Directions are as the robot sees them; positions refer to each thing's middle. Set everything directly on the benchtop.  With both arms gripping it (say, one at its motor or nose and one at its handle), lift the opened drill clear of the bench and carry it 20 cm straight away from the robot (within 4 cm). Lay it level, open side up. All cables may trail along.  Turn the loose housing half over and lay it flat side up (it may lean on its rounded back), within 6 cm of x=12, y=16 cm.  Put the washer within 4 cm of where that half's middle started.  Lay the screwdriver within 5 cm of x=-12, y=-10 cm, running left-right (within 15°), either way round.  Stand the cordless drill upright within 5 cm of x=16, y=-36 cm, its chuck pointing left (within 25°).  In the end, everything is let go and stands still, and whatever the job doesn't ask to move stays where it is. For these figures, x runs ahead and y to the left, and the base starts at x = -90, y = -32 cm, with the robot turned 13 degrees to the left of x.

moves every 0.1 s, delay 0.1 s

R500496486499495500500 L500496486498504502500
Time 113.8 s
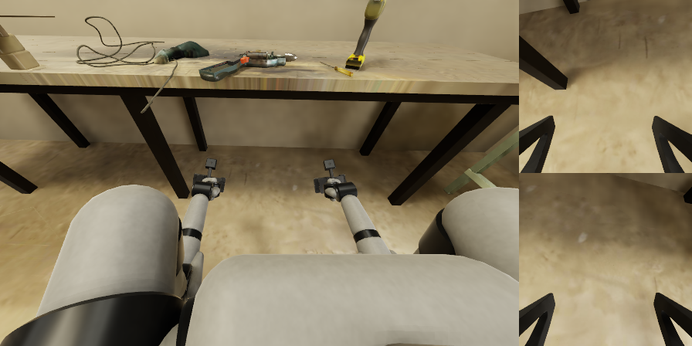C546 R583654389512565575598479503089e577603270 L444654387485565575598521501089e457602269

R502492470497490499500 L501488474496508504500
R504493460496488498500 L500487465495511505500
R504502469496492498500 L501494476496508503500
R503501470496492499500 L501495475496508502500
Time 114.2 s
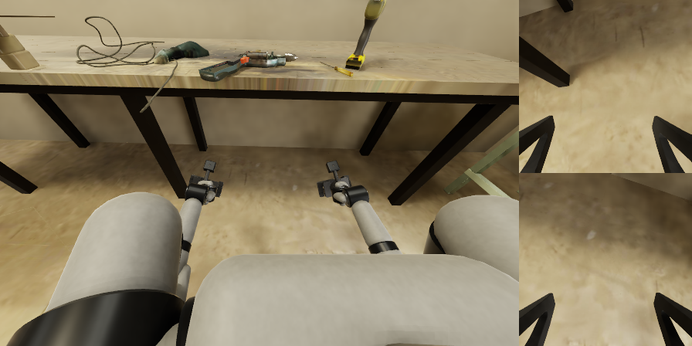C546 R582649380502566575596478516089e584603261 L443650378488568572596527491089e450602260

R502494467497490499500 L504490471495510502500
R505489465497489498500 L502488467495511504500
R505499471496492498500 L499492477497507504500
R503500475497493499500 L500494481497506503500
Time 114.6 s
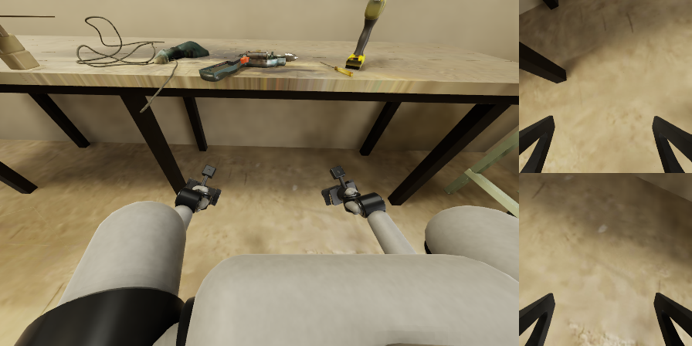C546 R582646368493568573593478530089e592601250 L444647367494573568593530477089e442600251

R502497478498494499500 L502493482497506501500
R502497480498494499500 L500491484498505502500
R501499484498495499500 L500494487498504502500
R502499487499496499500 L502496490499504500500
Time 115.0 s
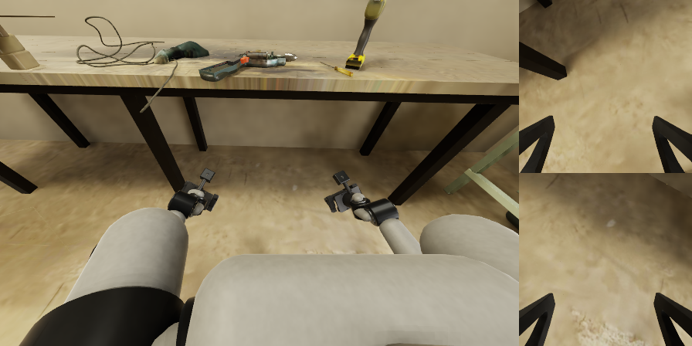C546 R582645360487570570590479538089e597598244 L444645359495575566590532470089e437597246

R501498490499497499500 L501495492499503500500
R501498491499497500500 L502495494499503500500
R501498491 L503495495500503500500
R503499491499498499500 L501495494500503501500
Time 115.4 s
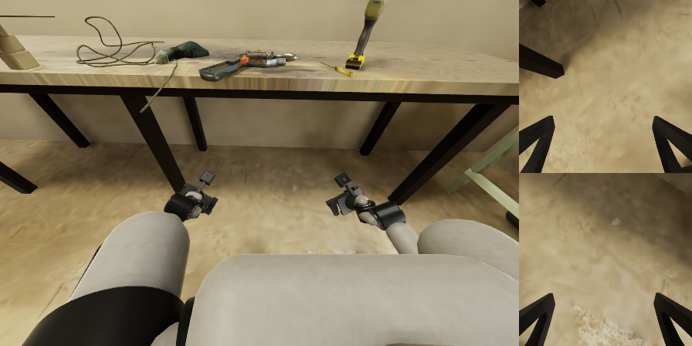C546 R583643357484571569588479542089e600597240 L444644356497577564588532466089e435596243

R500500491499497500500e509493494 L502496493
R501499494 L502496497
R502499497 L502497500e495496501
R502500499 L503498501e495496502
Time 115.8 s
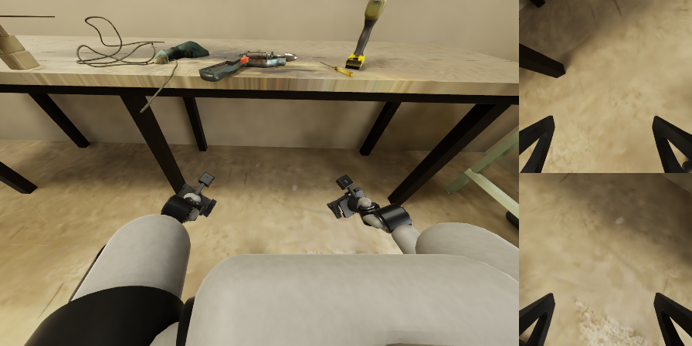C546 R582643354482572567587480545089e602595238 L444643353498577563587532464089e433595241

R503500500 L500496503
R503500500 L501496503
R503500500 L501496503
R503500500 L501496504
R503500500 L501496504
R502500500 L501496503
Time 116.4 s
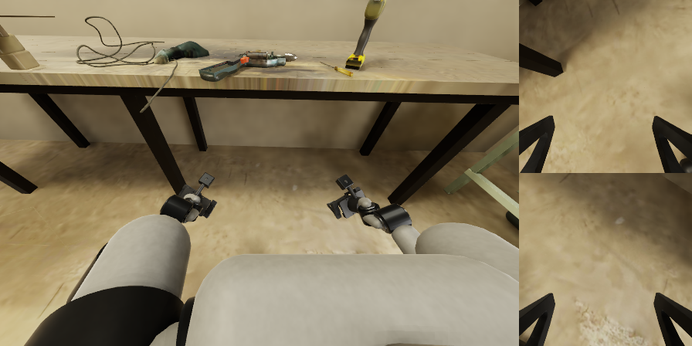C546 R582643354482572567587480545089e602595238 L444643353498578563587532463089e432594241

L501496503
L501496504
L501496504
L501496503
L501496503
L501496504
L501496504
L501496503
L501496504
L501496503
L501496503
L501496504
L501496504
L501496503
L501496504
L501496504
L501496503
R500493500e501493500 L501489503e498492502
R500486500e501486500 L501482504e498485502
R500481500e499480500 L500476505e501480502
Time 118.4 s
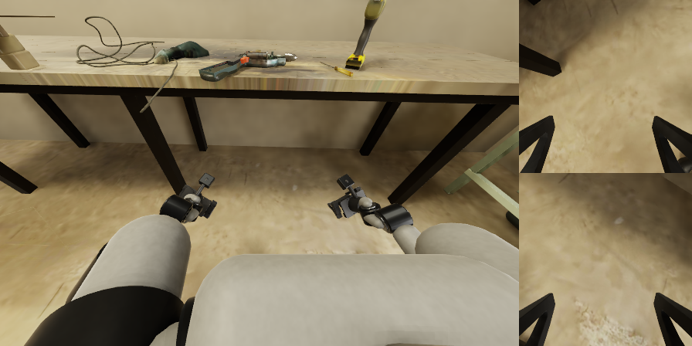C546 R583642354482572568587480544089e602593238 L445643352499578562588531463089e432592242

R500479500e498476500 L499472505e502476502
R500478500e498476500 L501471505e501475502
R501480500e499477500 L502473504e501477502
R500480500e499478500 L502474504e501478502
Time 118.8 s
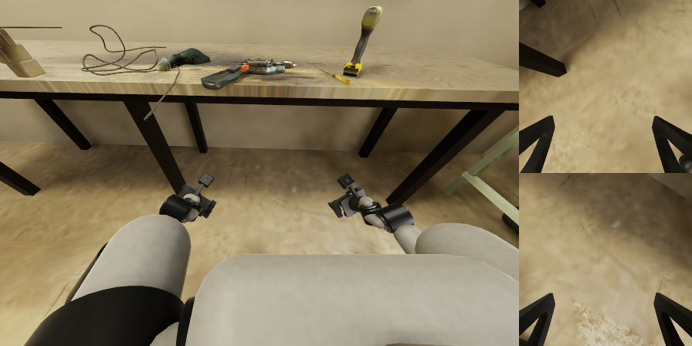C546 R580643349483571568588479543089e599596233 L441645349498578563587532462089e427595238

R499480499e499479500 L502474504e501478502
R499480500e499479500 L502474504e501478502
R499480500e499479501 L502474504e501478502
R499480499e499478500 L502474504e501478502
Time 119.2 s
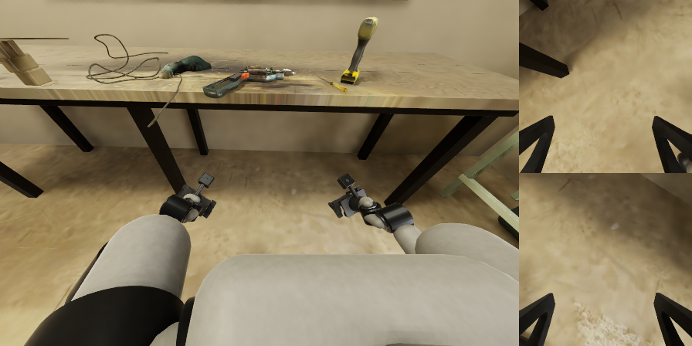C546 R582644353483571568588479543089e600596237 L443646353498578563587532462089e429595242

R499480500e499478501 L502474504e501478502
R499480499e499478501 L502474504e501478502
R499480499e499479500 L502474504e501478502
R499480500e499479501 L502474504e501479502
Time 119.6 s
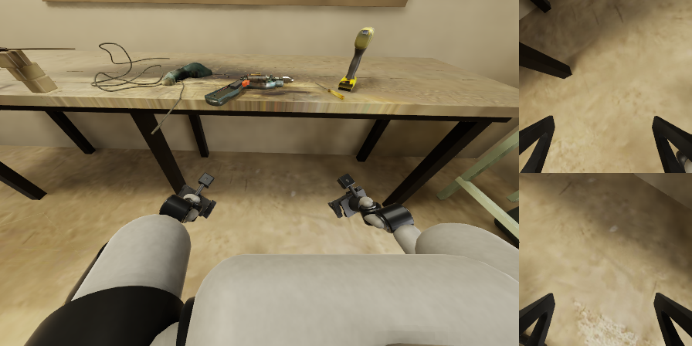C546 R585645352484571568588479542089e602597236 L446647353499578563587532462089e431596242

R500480500e499479501 L501474503e501478501
R499480500e499478501 L501475502e500478501
R499480500e499478501 L501475502e500478501
R499480500e499478501 L501476502e500478501
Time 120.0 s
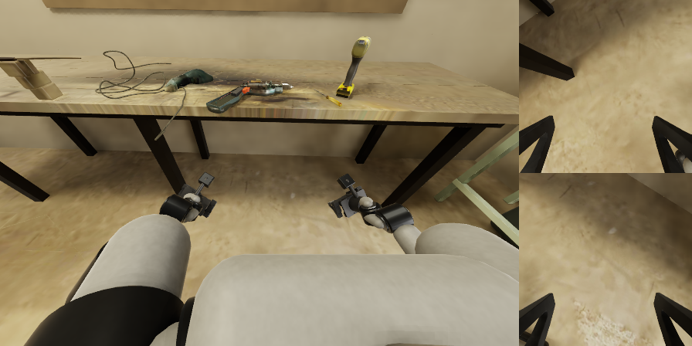C546 R580642353483571568587479544089e599595237 L441643352498577563587532463089e428594241

R500480500e499478501 L501475502e500478501
R500479500e499478501 L501475502e500478501
R500479500e499478500 L501476502e500478501
R500478500e499478500 L501476502e500478501
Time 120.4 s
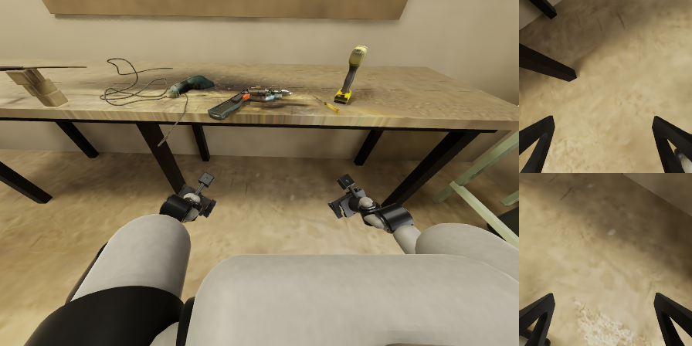C546 R584641352484571568588479543089e602593235 L445641352498577563587533462089e431592241

R499478500e500478501 L501476501e500478501
R499478500e500478501 L501476501e500478501
R499479500e498478500 L501476501e501477500
R500477501e497475500 L498475502e502475500
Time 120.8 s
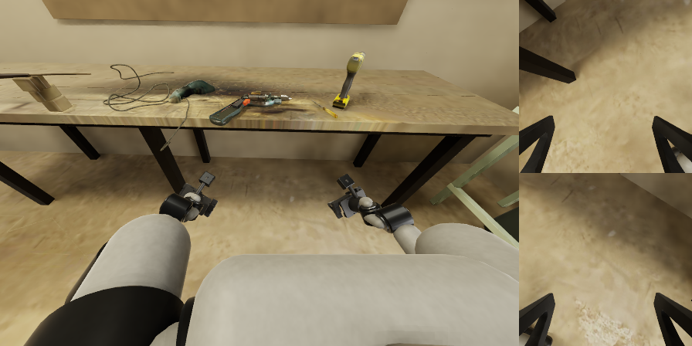C546 R581638351483572568588479543089e599590235 L443638352500577563587532462089e428589241

R500476501e498476500 L498476501e501475500
R500478500e500477501 L501476501e501477500
R499479500e500478501 L502477500e500478500
R499479500e500478501 L502477500e500478500
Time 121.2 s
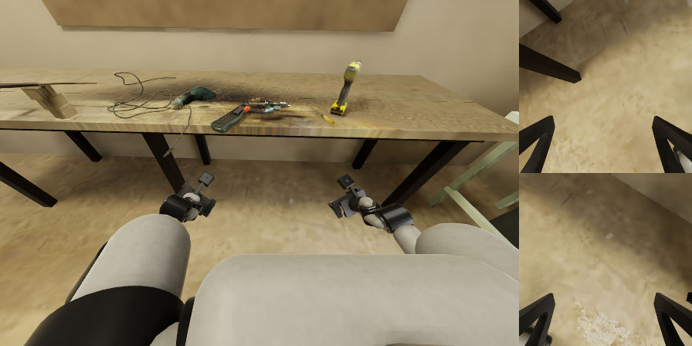C546 R584643352483571568587479544089e602595236 L445644352498577563587532463089e431594240

R499479500e498477500 L501477501e501477500
R499476501e497475500 L498475502e502475500
R500475501e498476500 L499475501e501475500
R500478500e499477500 L501476501e501477501
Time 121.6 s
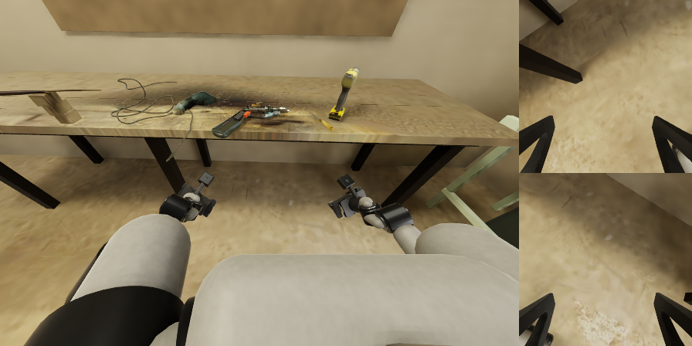C546 R583644351484571568588479543089e600596234 L444645352499577563587532462089e429595241

R499480499e499477500 L501477501e502477500
R499477500e498475500 L499475502e502475500
R500477500e499475501 L499475501e501475500
R500478500e499477501 L501476501e501477500
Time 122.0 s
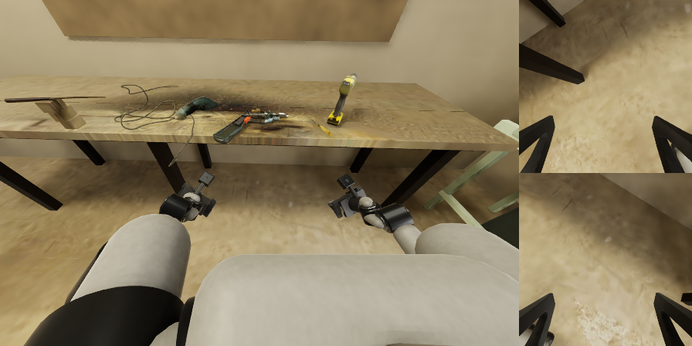C546 R583643352483571568587479544089e602595236 L444643351498577563587533463089e431594240

R500479500e499478501 L501477501e501478500
R500479500e499478501 L501478500e500478500
R500479500e499478501 L501478500e500478500
R500479500e499478501 L501477500e500478500
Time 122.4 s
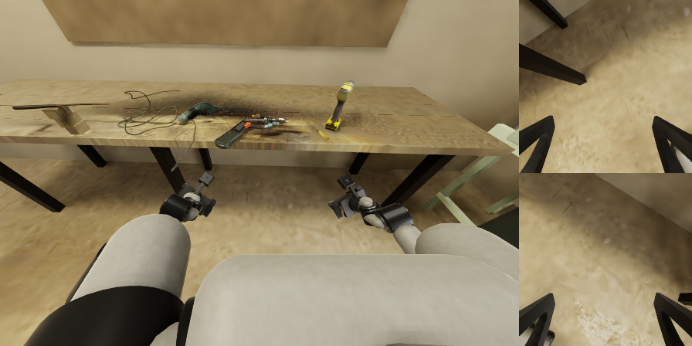C546 R582647349483571568588479543089e600600233 L443648349498577564587533463089e429599238

R500479500e499478501 L501477501e500478501
R500479500e499478501 L501477501e500478501
R499479499e500478500 L501478500e500478500
R499479499e500478500 L501478500e500478500
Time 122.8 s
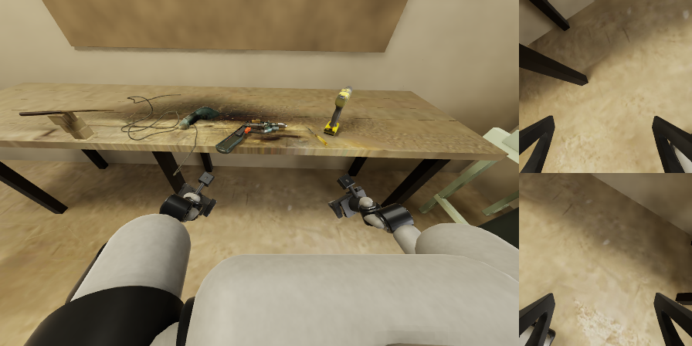C547 R578643355484571568588479543089e596595238 L439643356499577564587533463089e425594244

R499479500e499477500 L501477501e501477500
R499475501e498475500 L499475501e502475500
R500476501e499477500 L499476501e501476500
R499485500e499485500 L501485501e501485500
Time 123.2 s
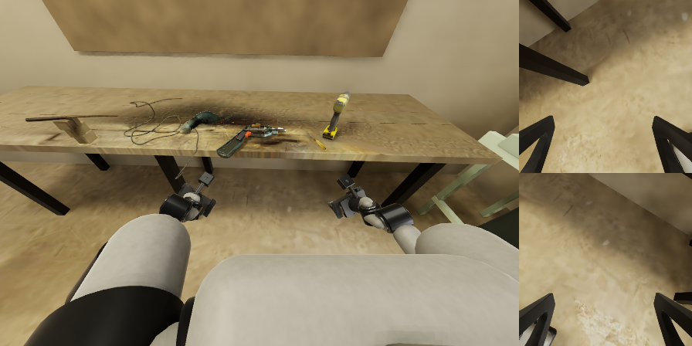C546 R583642353484572568588479543089e601594237 L444642354499577564587533462089e430593243

R500493500e499492500 L501492501e501492500
R499496500e498494500 L499495501e502494500
R499496501e498494500 L499496501e502495500
R499496501e498495500 L499496501e502495500
R499496500 L499496501
R499497500 L499496501
R499496500 L499496501
R499496500 L499496501
R499496500 L500496501
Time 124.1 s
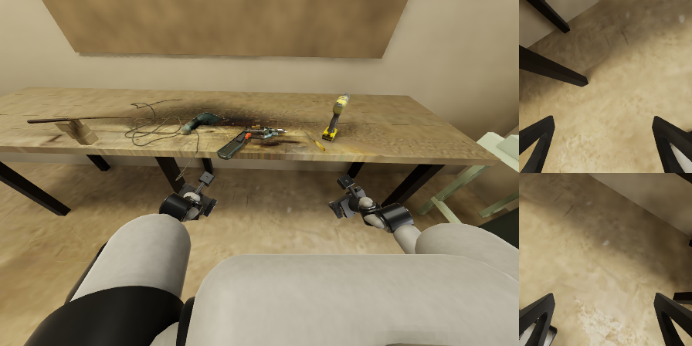C546 R581646350483572568588479544089e599597234 L443645351499577564587532462089e428596240

R499496501 L500497501
R499496501 L499498500
R499497500
R499497500
R499497500
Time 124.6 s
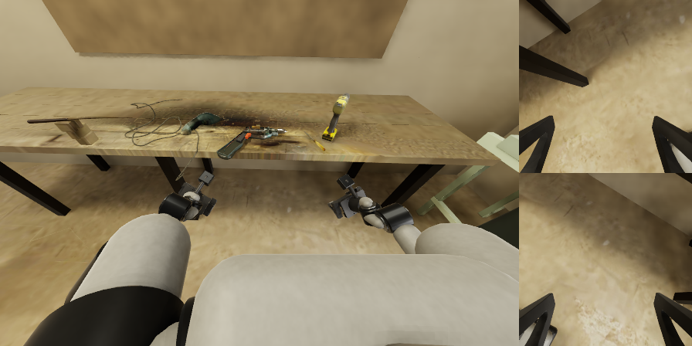C546 R581645350483572568588479544089e600597234 L443644351499577564587532462089e427595241

R499497500
R499496500
R499496501
R500496501
R500497500
R500497500
R500497500
R500497501
R500497501
R500497500
R500498500
R500498500
R500497500
R500497500
R500497501
R491486500498492499500 L501496500496507503495
R482476499497485499500 L501493499492514506495
R478466502497481499500 L501489499490518508500
R479466502497481498500 L500489499491518508500
R479469500496481498500 L500491498491518508500
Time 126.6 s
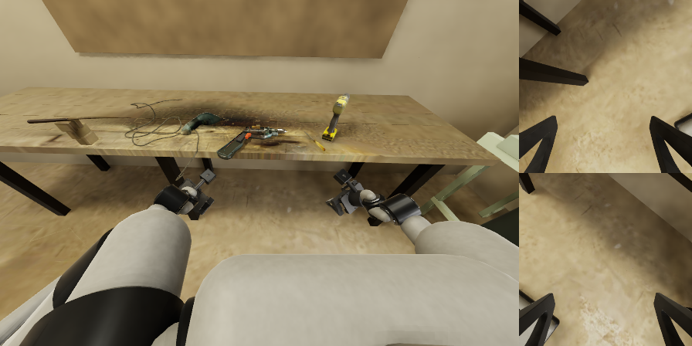C546 R574638349471575560577481561089e606591238 L443642351503583556576534445084e419586245

R478469500497481498500 L500492498491518508500
R479468500497481499500e522464523 L499491499491517508500
R478468500497481499500e521462524 L497490499491517509500e486455523
R479467501497480498500 L497489500491517509500e489457521
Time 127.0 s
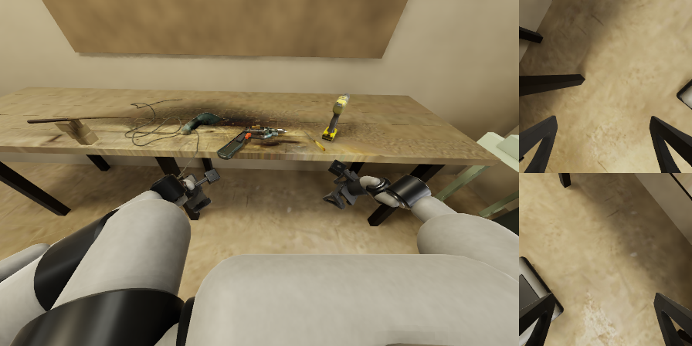C546 R566627348459578546559485579089e614580245 L444639349507590543557532424084e412572252

R477468500497480498500 L495487501491517509500
R476469499496480499500 L495486503492516509500
R478468500497481499500 L497489500491516508500
R481467502498482498500 L498490499491517507500
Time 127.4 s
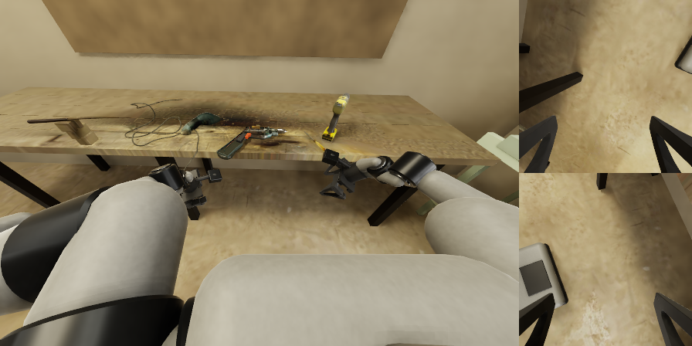C546 R556616347448581528534490593089e619567255 L443636349505595530533527410084e409559259

R484468504498482498500e501471524 L497489499491517508500
R482468503498482499500e498475525 L496490498492516508500
R483466505498482498500 L496491498493517507500
R480465504498481498500 L495492497497518506500
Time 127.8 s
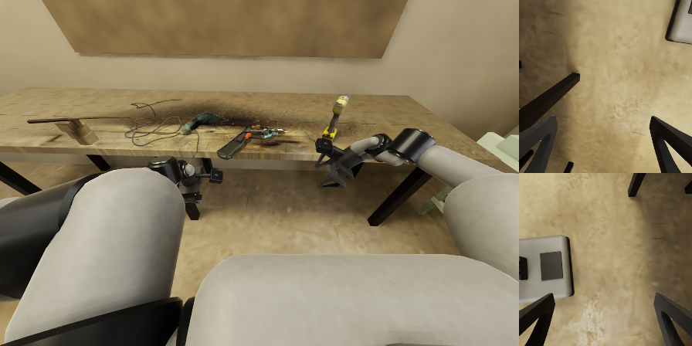C546 R549605346445583509509495600089e619559264 L443632349502598519508518402084e409554262

R478466503498481499500 L492494496499518505500
R478466503499482500500 L490495495500518504500
R478467503498482500500 L490495496500518504500e498476497
R487479502499489500500e493482517 L487493497501518505500e499477498
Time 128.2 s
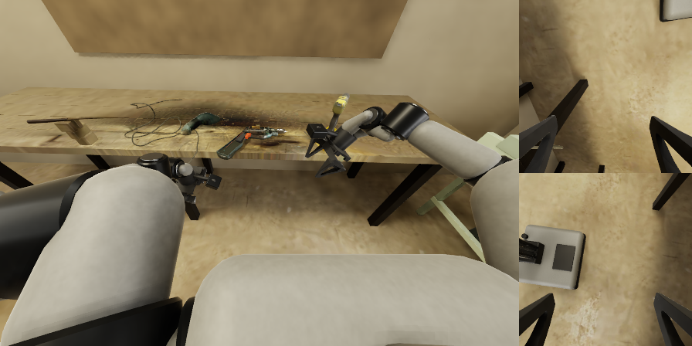C546 R541593346446584490482500598089e615556273 L442630347501599516481516403084e408547261

R495490503501496500500e499480507 L489492497502518505500
R502497502 L489492498502518504500
R502498502 L488494497501518504500
L488494497501518504500
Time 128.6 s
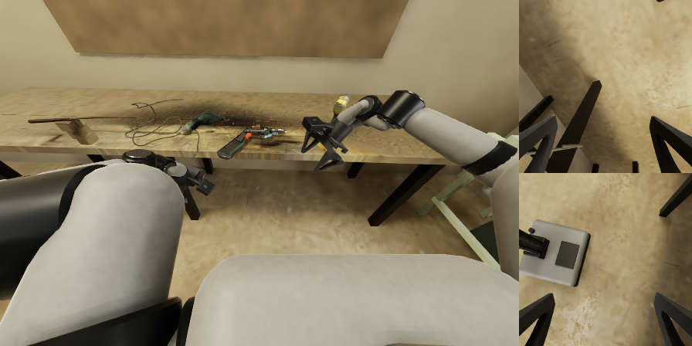C546 R539590346447584487476500597089e613551277 L439628345502598518455517412084e408540260

Re501488500 L489494497501518504500
Re501486500 L489494497501518505500
R502497502 L489494498501518505500
R502497503 L490494498501518504500
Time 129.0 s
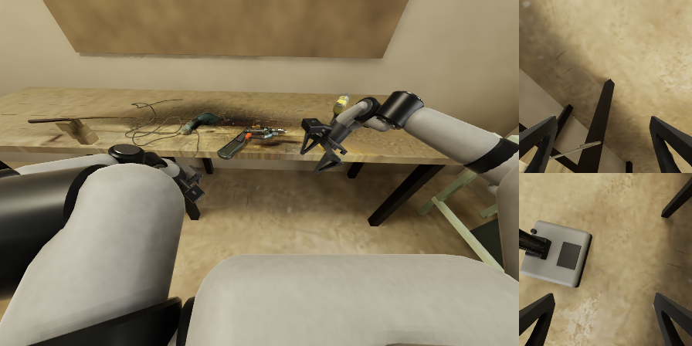C546 R538591346447584486475501597089e614549277 L436626344502598519433515428084e407537259

R501498502 L490494498501518504500
R501498501 L490494497501518504500
R501498501 L490494497501518504500
R500498501e500490500 L490494496501518504500
